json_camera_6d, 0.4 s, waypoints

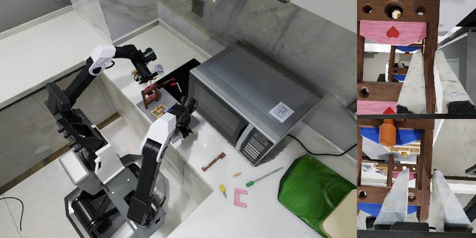R -56 4 1025, -41 2 91, -74 57 -35, 29. L -128 -163 1141, 51 82 27, 74 -58 35, 14. Camera 989, 0 -53 -85
{"right": {"position": [-0.056, 0.004, 1.025], "rotation": [0.527, 0.820, 0.221, -0.743, 0.571, -0.349], "gripper": 0.029}, "left": {"position": [-0.128, -0.163, 1.141], "rotation": [-0.441, -0.024, 0.897, 0.740, -0.576, 0.348], "gripper": 0.014}}

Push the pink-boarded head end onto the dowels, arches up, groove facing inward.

{"right": {"position": [-0.062, 0.006, 1.033], "rotation": [0.533, 0.820, 0.211, -0.739, 0.572, -0.355], "gripper": 0.026}, "left": {"position": [-0.128, -0.163, 1.141], "rotation": [-0.441, -0.024, 0.897, 0.739, -0.576, 0.348], "gripper": 0.000}}
